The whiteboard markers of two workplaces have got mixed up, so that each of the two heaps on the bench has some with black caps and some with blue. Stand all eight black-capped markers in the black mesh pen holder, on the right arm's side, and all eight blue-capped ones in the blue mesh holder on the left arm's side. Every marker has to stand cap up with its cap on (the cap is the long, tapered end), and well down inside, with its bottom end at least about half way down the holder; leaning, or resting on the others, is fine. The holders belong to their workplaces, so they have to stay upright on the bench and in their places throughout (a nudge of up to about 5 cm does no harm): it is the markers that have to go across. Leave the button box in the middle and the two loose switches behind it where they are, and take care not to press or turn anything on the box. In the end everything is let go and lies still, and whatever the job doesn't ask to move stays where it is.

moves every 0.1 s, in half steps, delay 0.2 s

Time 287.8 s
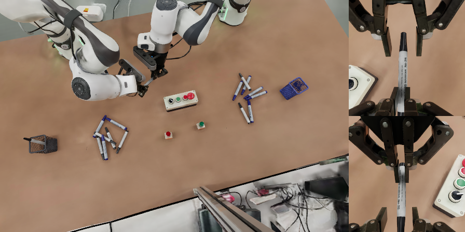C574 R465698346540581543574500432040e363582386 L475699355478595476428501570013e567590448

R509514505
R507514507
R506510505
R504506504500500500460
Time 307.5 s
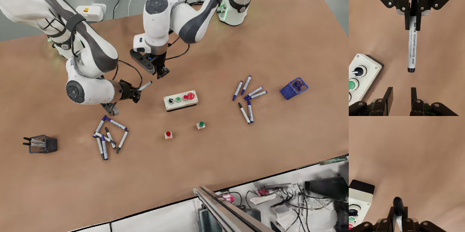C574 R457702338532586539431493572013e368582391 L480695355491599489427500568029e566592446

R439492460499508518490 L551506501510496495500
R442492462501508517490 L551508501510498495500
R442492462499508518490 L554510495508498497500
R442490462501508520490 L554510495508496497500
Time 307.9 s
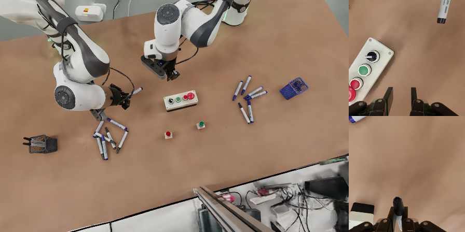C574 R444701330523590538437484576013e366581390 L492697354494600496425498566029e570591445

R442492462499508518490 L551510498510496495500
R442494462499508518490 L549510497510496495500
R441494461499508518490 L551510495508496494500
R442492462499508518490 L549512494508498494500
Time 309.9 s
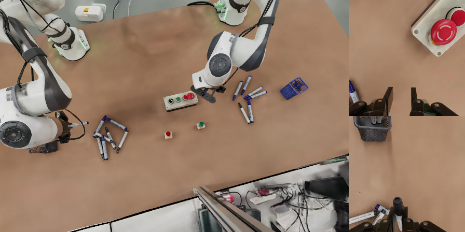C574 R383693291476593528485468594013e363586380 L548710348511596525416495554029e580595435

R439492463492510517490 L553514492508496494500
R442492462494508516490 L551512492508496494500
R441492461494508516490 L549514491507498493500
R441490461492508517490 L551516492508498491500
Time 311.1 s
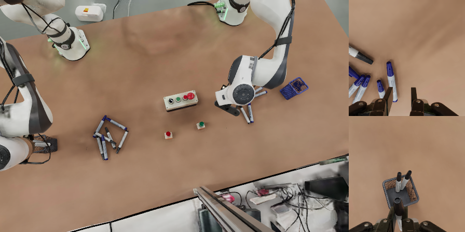C574 R349690269453586519510484598013e363593370 L579718345520589541412498547029e585606425

R474498484497502506490 L520510496503500497500
R480496487497502506490 L513506495
R484496488496502504490 L511504497503500497500
R486498492496502504490 L513504498
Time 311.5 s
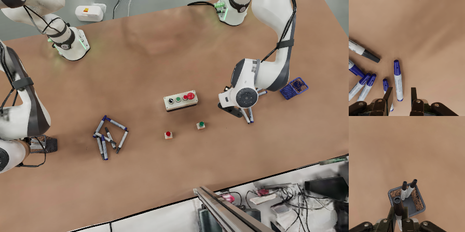C574 R344689266449584518513487598013e363594369 L583720345521588542412499547029e585608423

R484498491 L513506498503498497500
R483500492499502504490 L513506498
R486498492 L510504498
R491498495 L504502498
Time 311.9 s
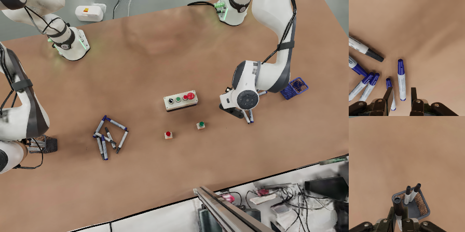C574 R341689265448584517514489598013e363595368 L585721344522587544411500546029e586609422

R497498497
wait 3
R497498500
hold
hold
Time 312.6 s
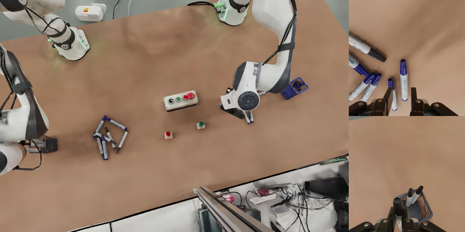C574 R340689264447583517515489598013e363596368 L586721344523587544411500546029e586610422

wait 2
R480504504500500511490 L503512506
R461508507502500524490 L506526511501500499500
R454512509504500528490 L509536514
R458512507504500525490 L508536512
R475526504502500515490 L508528512
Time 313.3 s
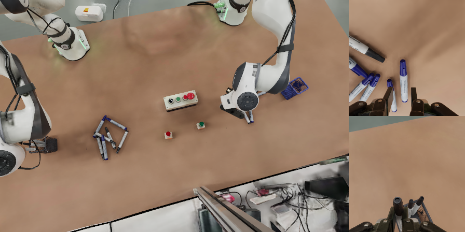C574 R334690265438577518516490598013e364597367 L587725346523586545411500546029e586610422

R493548502 L509526514
R503560500 L508522512
R501552499 L506518511
R501540499 L504512507
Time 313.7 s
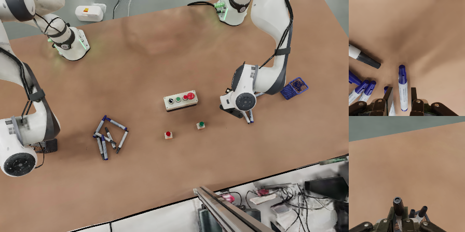C574 R330697266431570519517489598013e367601364 L589731348523586545411500546029e586611421

R501532499 L504508507
R501518501 L504504504
R501516501 L503506506
R501516501 L503508506
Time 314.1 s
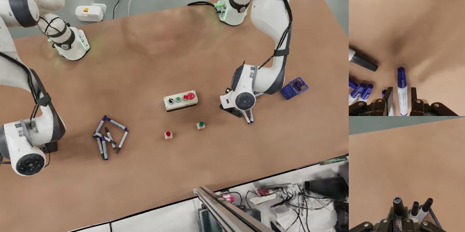C574 R330705265431570519517489598013e368604361 L589734350523586545411500546029e587611421

R501520501 L503510506
R500518500 L504508504
R503516500 L504508504
R503514500 L504508504
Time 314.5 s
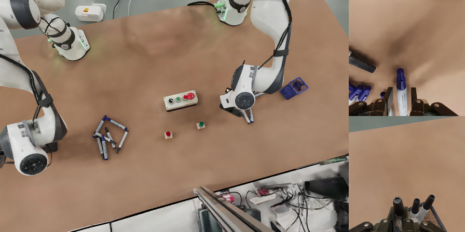C574 R330708265431570519517489598013e368605361 L590735351523586545411500546029e587611421

R501514501499500499514 L502506504500500500470
R500510500499500499511 L503504503500500500471
R500506500499500499511 L501504501500500500473
R500502500499500499510 L501502501500500500483
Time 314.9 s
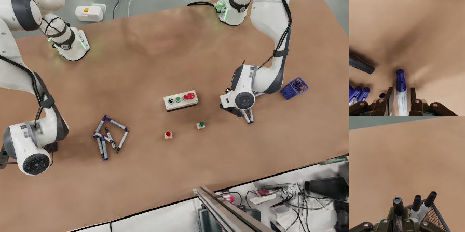C574 R330711265431570519516490598013e368606360 L590736352523586545411500546022e587611421

L501502501500500500485
L501502501500500500485
L501502501500500500485
hold
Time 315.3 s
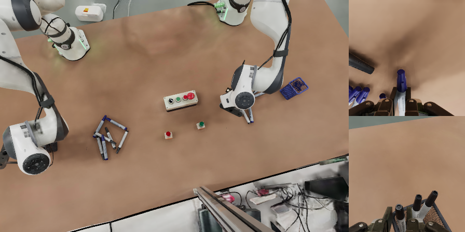C574 R330711265431570519516490598024e368606360 L590737352523586545411500546015e587611421

hold
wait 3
R517478497 L506462500497496497490
R532456492 L510422501494492495490
R551456501498502496500 L524416501490484488490
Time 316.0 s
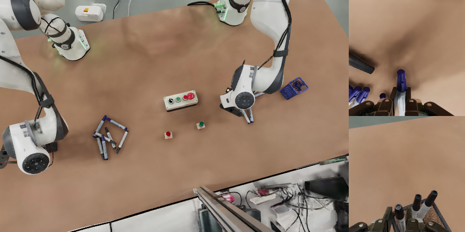C574 R330711265432571518516490598024e368605361 L591736352523586545411500546015e587610422

R556476511497504492500 L534440504485476481490
R555500521494506489505 L544478505485474478490
R557504523494506489505 L541476503484474479490
R562506525492504488500 L541462500481474479490
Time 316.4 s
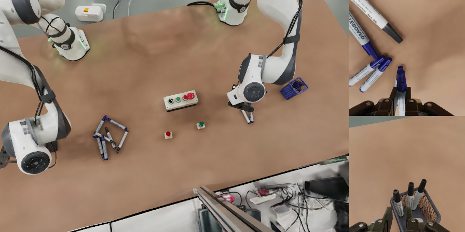C574 R341704266435574518518492598025e369602363 L597724352526587541406513532015e588601428

R560506523492504488500 L543462501479474481490
R557508523492504488500 L544470505481474482490
R556508525494506486500 L544470503481474482490
R559510525494506486500 L543468501481474482490
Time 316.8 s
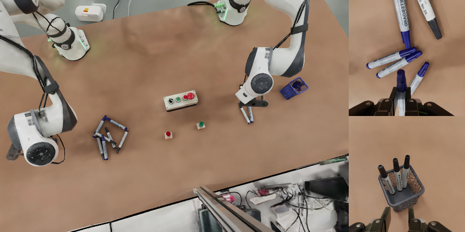C574 R354705271443580516521496598029e370598368 L607718352531588535405530510015e588596432

R557510523492504488500 L543468501478474482490
R557510523492504488500 L544470503480474484490
R558510526494506486500 L544472503480474484490
R556508525495506487500 L543470501478474485490
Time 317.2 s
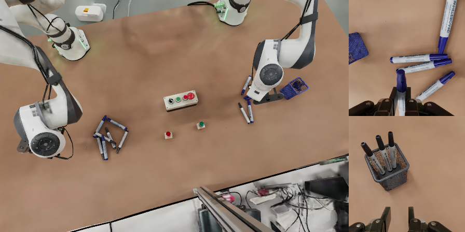C574 R366707275452586513524499597029e370594372 L616712352536589529410541486015e589591437

R557510523494504489500 L544470500477474484490
R560512526492506488500 L545470504477474487490
R560512526494506486500 L545470501477474487490
R556510525494506486500 L543472501477474487490
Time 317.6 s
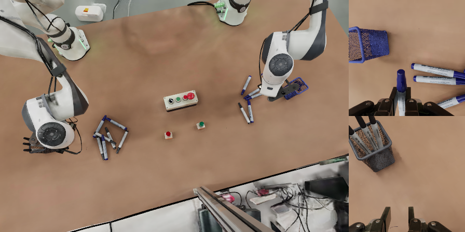C574 R379709281460591511528501596029e370592376 L626707353540589522420546461015e591587442

R557512523494506486500 L544470503477474487490
R558512526495504487500 L544472503476474488490
R556510525495506487500 L547470503476474488490
R557510523494506486500 L545472501476474488490
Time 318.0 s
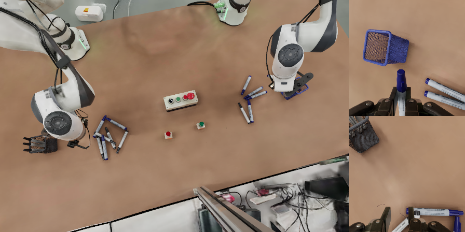C574 R391712286470595508533502595029e370589379 L636701353545588516435544438015e593584447

R559512525494506486500 L544472500474474490490
R558514526497506486500 L544472500474474490490
R559512525497506486500 L547472503474474492490
R557512523495506487500 L545472501474476492490
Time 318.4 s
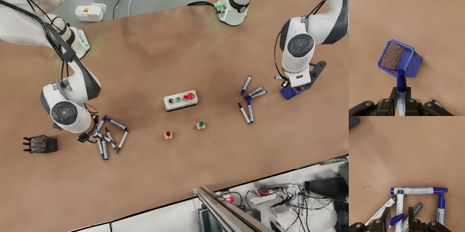C574 R404714291480598506537502593029e371587382 L646696353549587509452535419015e596581451

R558512526495506487500 L545474501474476492490
R535508516497502492500 L527482500484486494490
R529508510497502492500 L523484499487488496490
R529506510497504492500 L521484498483484495490
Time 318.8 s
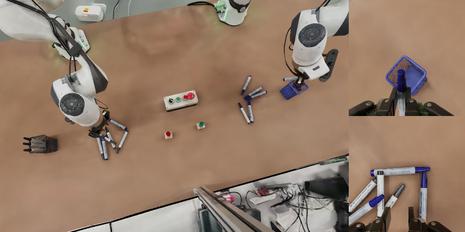C574 R415717296489599503541501591029e372587384 L656692354552585503469522407015e599579455

R539508517498504490500 L531480499483484495490
R522506512 L517486502490492499490
R514504505 L513490498493494499490
R516506506498500496500e513502507 L514490497491492497490
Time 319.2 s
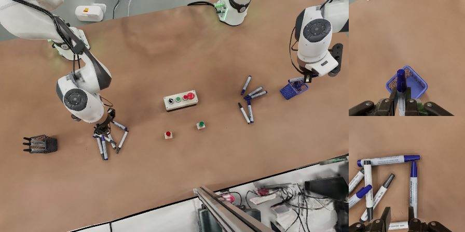C574 R422718298495600502544500590029e372587385 L661689354554584499479513403015e600578457

R523508508e514502508 L517490499490492496490
R517508508498502496500 L514490499491494497490
R511506502 L511490500493494499490
R511504502500500497500 L513490498493494499490
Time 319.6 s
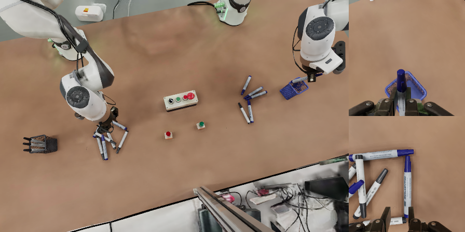C574 R425719300498600501544500590029e374587386 L664688354555584497484507402015e601578458

R514506505500500497500 L511490497493494499490
R513506504498502496500 L508492500493494499490
R507504501 L506492500
L501494499
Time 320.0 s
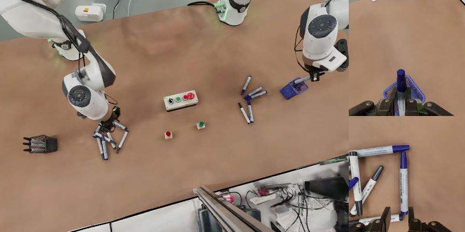C574 R427720301500600501545500589029e374587386 L666688354555583496488503401015e601577458

L500494497
L500494497
L500494497
L500494500
hold
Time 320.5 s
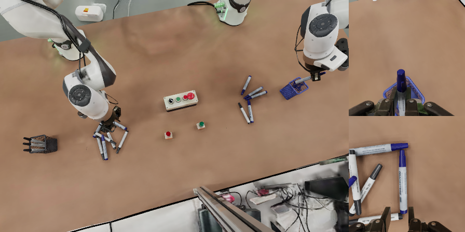C574 R428720301501600500546500589029e374587386 L666687354555583495489502401015e602577459

hold
hold
hold
hold
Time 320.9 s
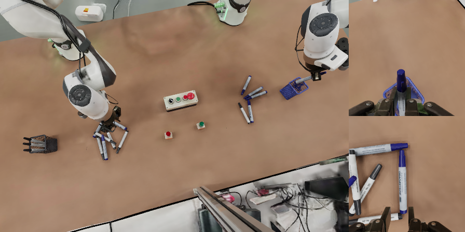C574 R428720301500600500546500589029e375587386 L666687354556583495489502401015e601577459

hold
R500516500 L513502498499500486490
R499532501 L525506496498500470490
R500534500 L530510495497500462490
R501524499 L528510493496502463490
R501512501 L532504495494500465490
R501516501 L532504497494500465490
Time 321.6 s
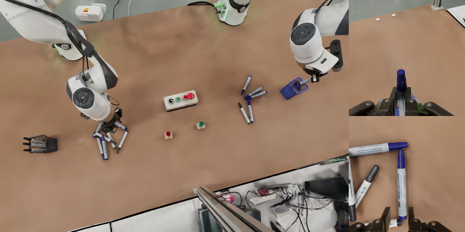C574 R428726301500600500546500589029e376589384 L671688354571570494489502401015e599579455

R500526500 L518530498498500479490
R501532499e524516495 L504554496500500494490
R500528497e524514498 L503564497
R501520499 L503554497
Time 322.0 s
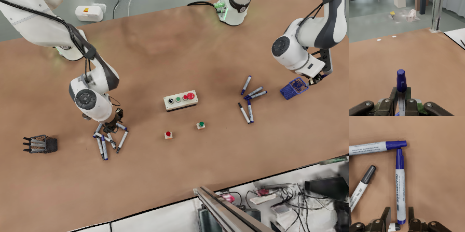C574 R428730301500600501546499589029e378590382 L676692353583555492489502401015e594583448

R500514500 L498544496
R497512497 L498534496
R499508499 L503518494
R501508499 L503516497
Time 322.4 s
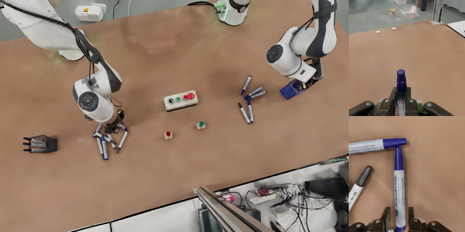C574 R428734301500600501546499589029e381593382 L676702354583556493490502401015e592587442

R501510499 L501516496
R501512499 L501520499
R501512499 L501518496
R501508499 L501514496
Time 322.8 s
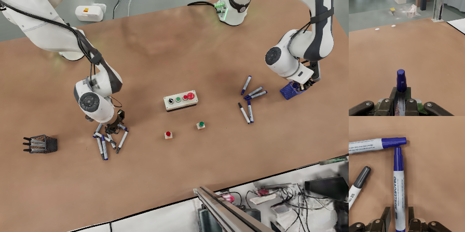C574 R428736301500600501546499589029e382594381 L676706354583556493490502401015e591589439

R501508499 L501516496
R499508499500500500470e513506504 L501514499500502500514
R499506499500500500470e514504505 L501510496500502500510
R501502499500498500473 L503504497500500500510
